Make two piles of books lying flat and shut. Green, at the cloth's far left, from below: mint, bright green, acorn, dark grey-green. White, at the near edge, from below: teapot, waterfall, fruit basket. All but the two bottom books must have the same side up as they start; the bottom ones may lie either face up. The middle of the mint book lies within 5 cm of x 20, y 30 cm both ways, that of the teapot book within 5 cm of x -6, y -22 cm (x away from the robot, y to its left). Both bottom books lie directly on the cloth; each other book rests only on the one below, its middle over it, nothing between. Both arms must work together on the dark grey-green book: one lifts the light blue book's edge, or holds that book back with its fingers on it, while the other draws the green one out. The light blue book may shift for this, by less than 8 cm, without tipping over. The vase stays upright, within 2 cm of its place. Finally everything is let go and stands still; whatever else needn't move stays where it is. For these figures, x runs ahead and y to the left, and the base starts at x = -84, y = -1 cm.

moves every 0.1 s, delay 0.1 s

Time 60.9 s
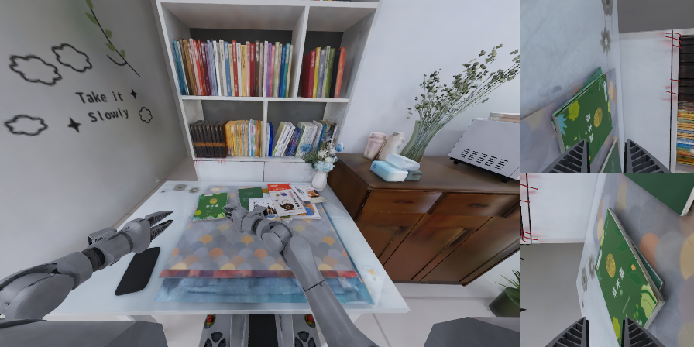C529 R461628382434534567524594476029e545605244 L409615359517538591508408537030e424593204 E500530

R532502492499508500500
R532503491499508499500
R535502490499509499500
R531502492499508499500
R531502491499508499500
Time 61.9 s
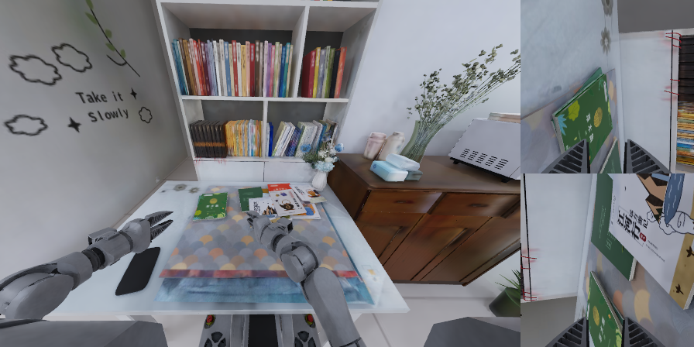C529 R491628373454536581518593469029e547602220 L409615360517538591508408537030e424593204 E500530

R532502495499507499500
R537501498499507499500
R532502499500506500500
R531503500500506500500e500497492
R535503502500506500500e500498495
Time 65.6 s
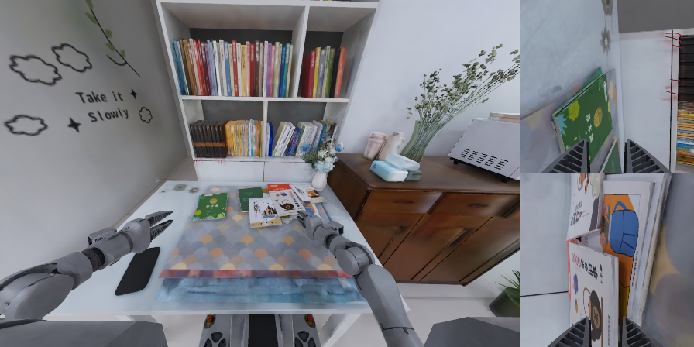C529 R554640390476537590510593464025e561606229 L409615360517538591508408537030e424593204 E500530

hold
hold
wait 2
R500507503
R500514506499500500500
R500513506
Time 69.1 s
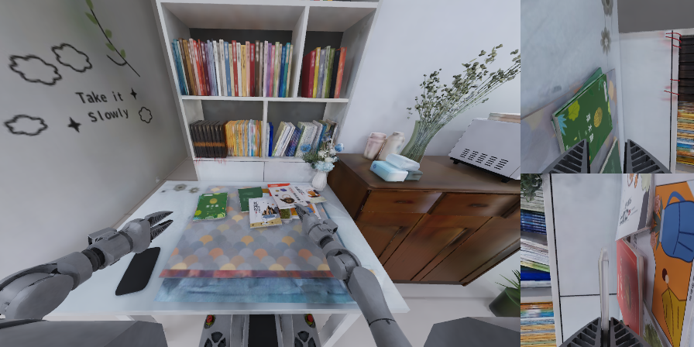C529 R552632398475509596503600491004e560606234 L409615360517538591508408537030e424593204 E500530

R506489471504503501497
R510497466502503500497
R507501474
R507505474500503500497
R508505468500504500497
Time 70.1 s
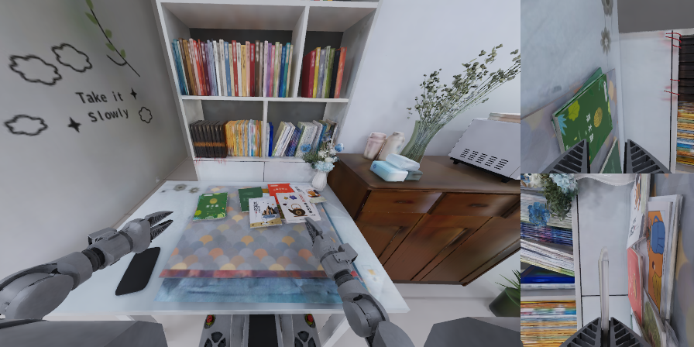C529 R558629368483503599501600497004e556598206 L409615360517538591508408537030e424593204 E500530

R510508462498504499497e486481472
R507507462499504500497
R506507462499504500497
R509508462498504499497
R508508464498503499497
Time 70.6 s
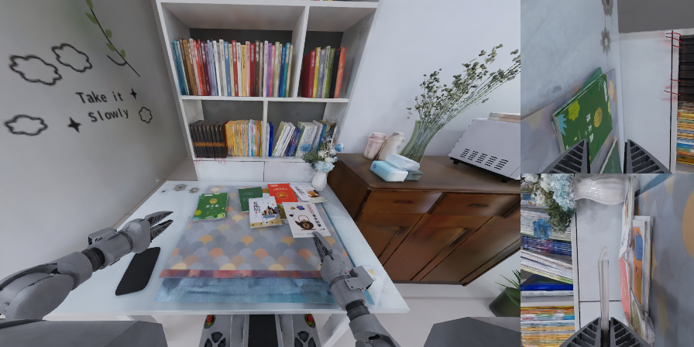C529 R562631350489504599501600496004e551589193 L409615360517538591508408537030e424593204 E500530

R508510464498503499497
R509511464497504499497
R507509475497503500497
R505511479496502500497
R505513478496502499497
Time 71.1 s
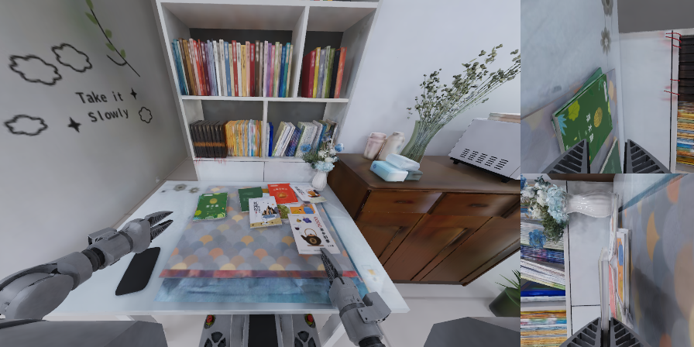C529 R565636335493508599501600492004e549580184 L409615360517538591508408537030e424593204 E500530

R505518480494502499497
R503520485492501499497e504490491
R502514493492500499514e506492492
R500506499492500499511
R499506501492500499513
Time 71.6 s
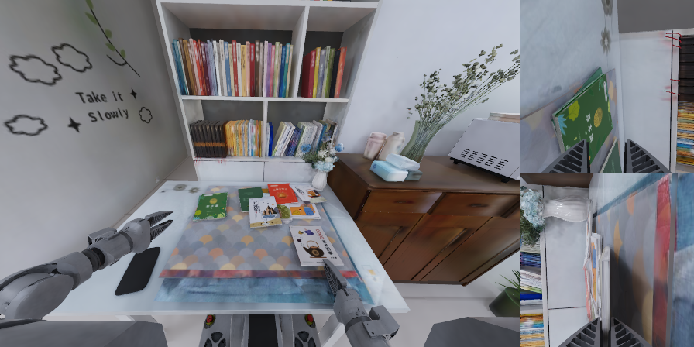C529 R567642329495519598502598481010e550576180 L409615360517538591508408537030e424593204 E500530

R500510499491501500505
R500512498491501500507
R500511498491501500505
R500507494494500500500
R500503490497500500500e505492493
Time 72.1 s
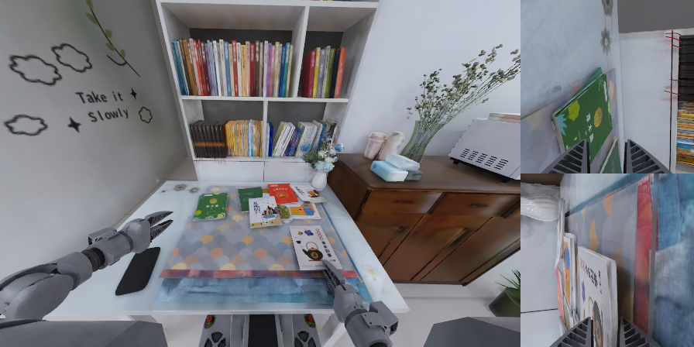C529 R567647328495533594502594467021e549573178 L409615360517538591508408537030e424593204 E500530

R500503487497500500500
R500502487
R500501486498501500505
R501500485498501500505
R501493482498500500506
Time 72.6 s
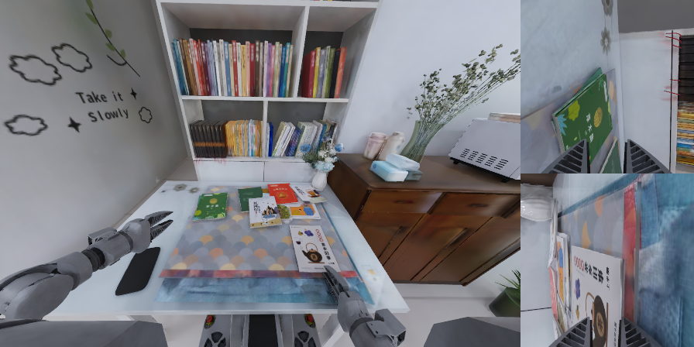C529 R567647322495536593502593464024e550568174 L409615360517538591508408537030e424593204 E500530

R502488479
R502469480501500500500
R500452483503500500500
R500468490
R500492494
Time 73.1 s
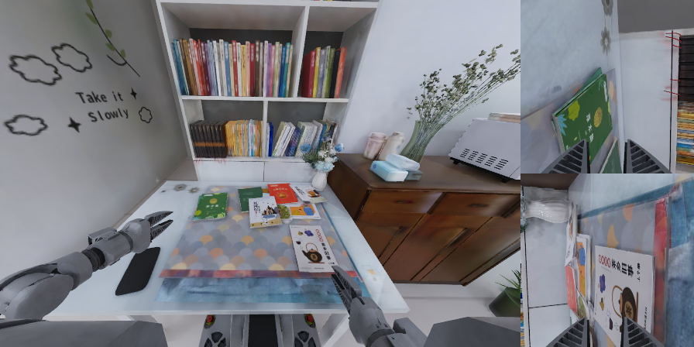C529 R567633315495534594502594466028e550556168 L409615359517538591508408537030e424593204 E500530

R500502498
hold
hold
R490502511
R480503522499498500500
R481500527
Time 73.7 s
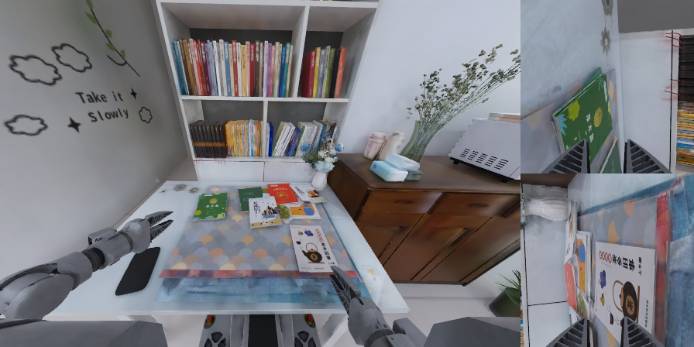C529 R564633316494535593502593465028e549555168 L409615359517538591508408537030e424593204 E500530

R481499528501498499500
R479500530501498499500
R481499528500498500500
R481500528500498500500e502523513
R478500530501498500500e502525515
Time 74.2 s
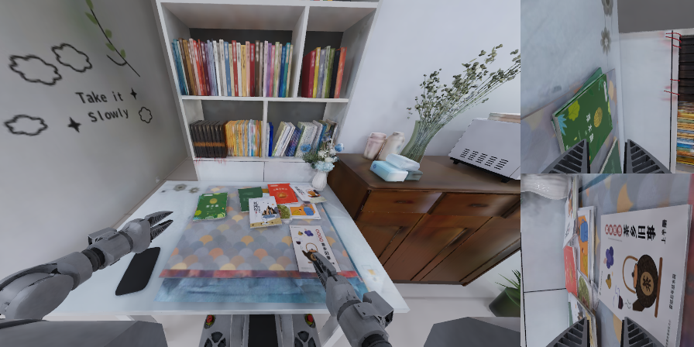C529 R554634328490536593504593464028e547566173 L409615359517538591508408537030e424593204 E500530

R480500528501498499500
R480500528500498499500
R479501529500498500500
R481500528500498500500
R480500528500498500500
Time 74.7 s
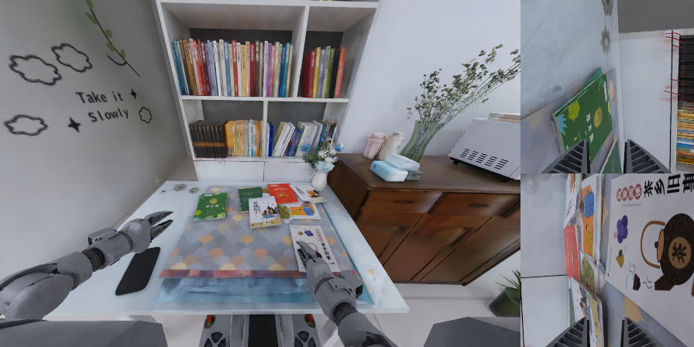C529 R543635341486537592506593464028e546576181 L409615359517538591508408537030e424593204 E500530

R477499530500498500500
R479499528501498500500
R478499529501497500500e501521523
R476501529e502522525
R480499528500498499500
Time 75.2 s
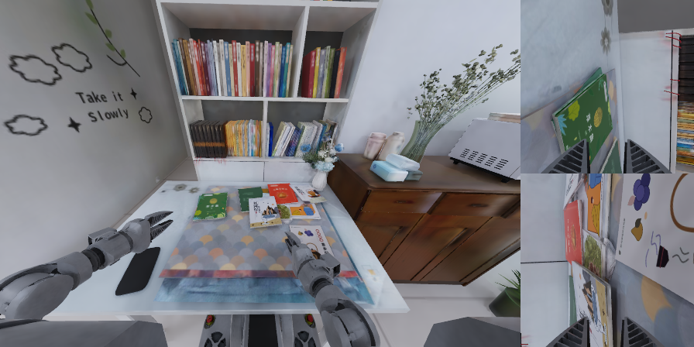C529 R532636353482537591507593463028e544586191 L409615359517538591508408537030e424593204 E500530

R482501528500498499500
R482501527
R483501523500498500500
R489503520e502512519
R492504517
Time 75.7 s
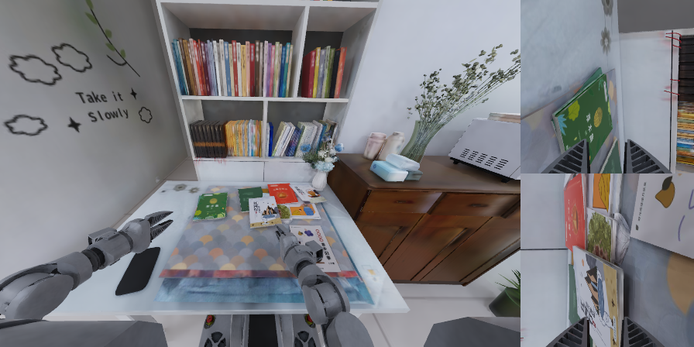C529 R523638364480538590509592463028e542593202 L409615359517538591508408537030e424593204 E500530

R494504514
R495503510
R497503509
R498503508e506506507
R499502507e507505506
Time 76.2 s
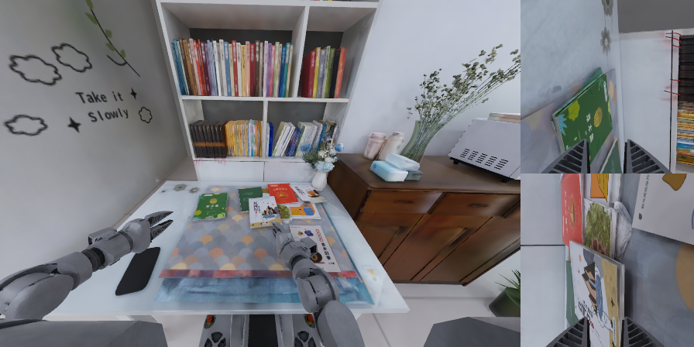C529 R520640369479538590509592463028e542596207 L409615359517538591508408537030e424593204 E500530

R499502506
R499502506
R499502507
R499501506
R500500504
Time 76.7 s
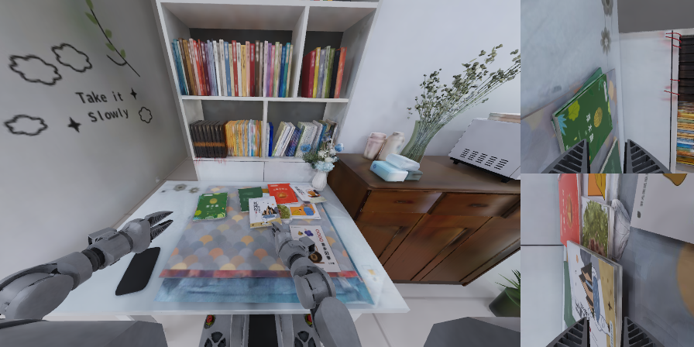C529 R520642371479538590509592463028e544597209 L409615359517538591508408537030e424593204 E500530

R501499503
R501498503
R501498503
R501499502
hold
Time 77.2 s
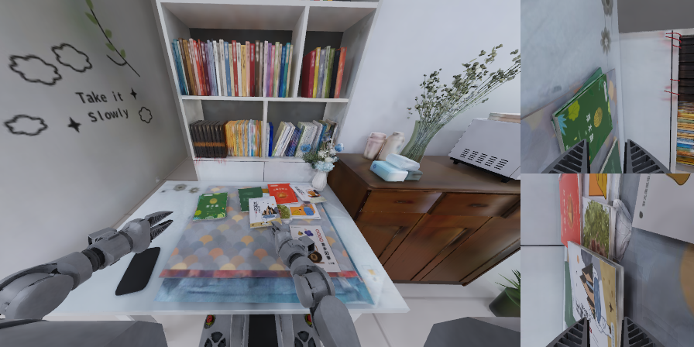C529 R520642372479538590509592463028e544597210 L409615359517538591508408537030e424593204 E500530

hold
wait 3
R499501501
R499503502
R499505503
R499503502
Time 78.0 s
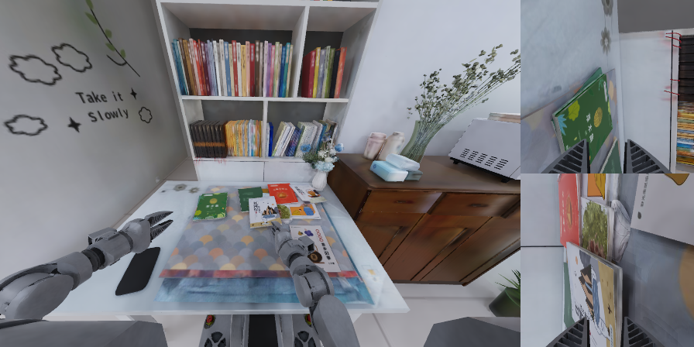C529 R520643372479538590509593463028e544598210 L409615359517538591508408537030e424593204 E500530

R500503503
R500504503501499500500
R500505503e505503504
R501505502
R501504502
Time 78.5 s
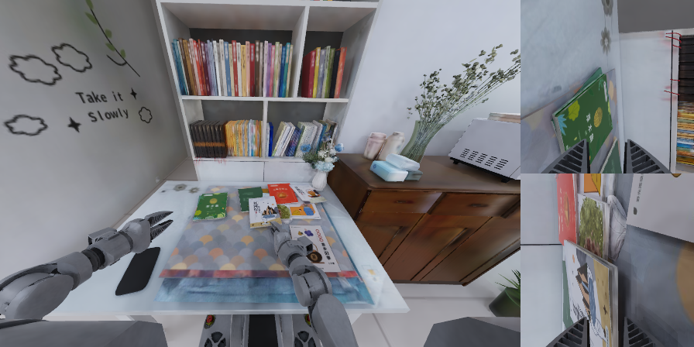C529 R519645374478537590509593464028e544599212 L409615359517538591508408537030e424593204 E500530

R500504503
R500505503
R501504502
R501504501
R501504501
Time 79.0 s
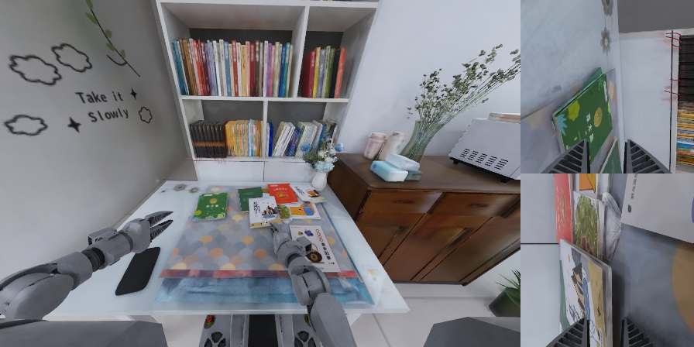C529 R518647375478537590509593464028e544599213 L409615359517538591508408537030e424593204 E500530

R502505500
R502506500
R502508500
R500500500500500500500
R500500500
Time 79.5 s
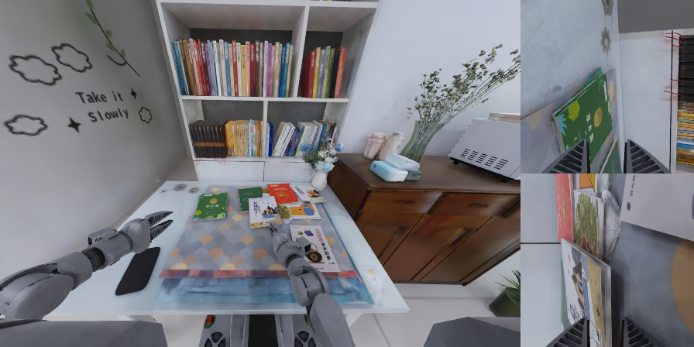C529 R518647375478536591509593465028e544599214 L409615359517538591508408537030e424593204 E500530

hold
hold
R499501505
R498500510
R497500513
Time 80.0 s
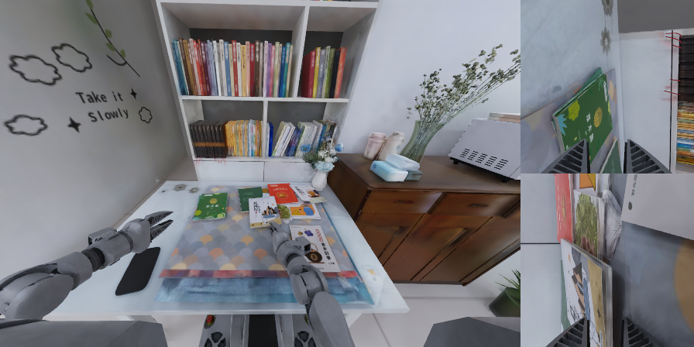C529 R518647377478536591509593465028e544600215 L409615359517538591508408537030e424593204 E500530

R497500514
R497500514
R498501513
R499494508507500501489
R501487503514500503489
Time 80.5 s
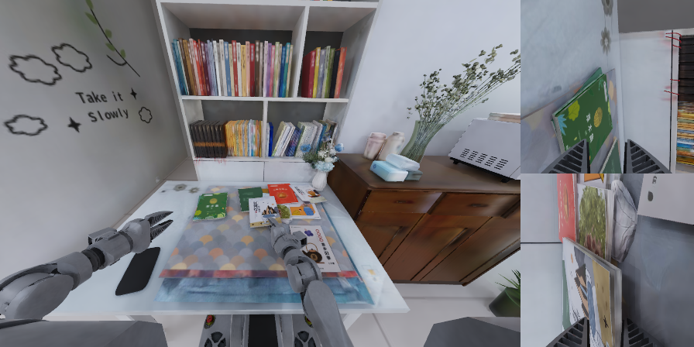C529 R516646383478534591508594467025e543601220 L409615359517538591508408537030e424593204 E500530

R502489498514500503478
R504495495511500502485
R503499496506500501495
R503502497502501500500
R503501498
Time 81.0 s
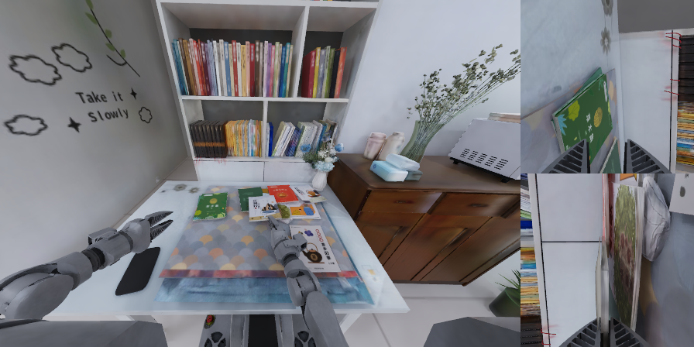C529 R516640383476515596504599485005e544601220 L409615359517538591508408537030e424593204 E500530

R502500498501500500500
R500500498
R500501498
R500502498
R500502498
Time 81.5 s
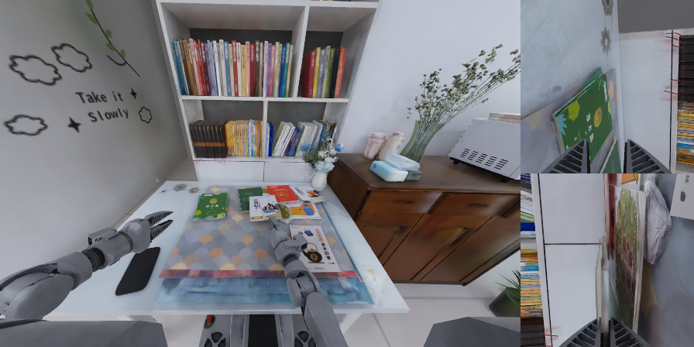C529 R516640383477514596504599486005e544601220 L409615359517538591508408537030e424593204 E500530

R500502498
hold
hold
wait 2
R501487496504500501497
R502475493507500502497
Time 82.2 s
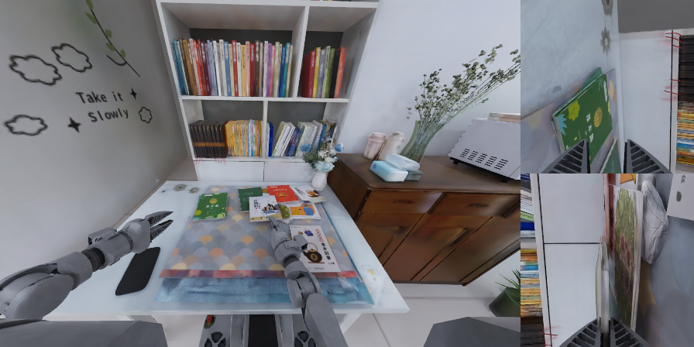C529 R516640383477513596504599487005e545601219 L409615359517538591508408537030e424593204 E500530

R507474488507500502497
R511478484506500501497
R519486478504501500497
R523492474
R518498479501501501497
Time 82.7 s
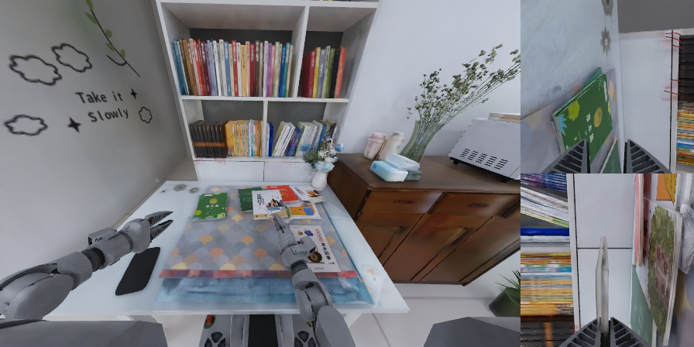C529 R522629375477503597502600497004e548599211 L409615359517538591508408537030e424593204 E500530

R517500479
R522502476
R526503473499501500497
R524504473
R525503473
